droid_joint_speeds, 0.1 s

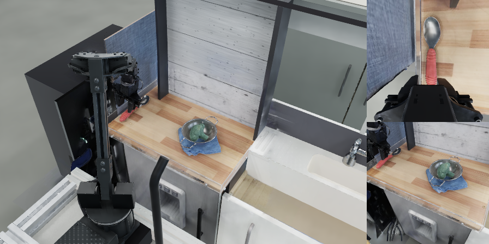R joints 33 23 10 13 50 23, 301 227 46, 1 20 -98, 2 -98 -20, 30. Camera -265 -367 708, 61 42 -67, 57 -82 0

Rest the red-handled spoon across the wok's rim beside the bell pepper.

[0.01, 0.10, 0.03, 0.02, -0.12, -0.02, 0.42]
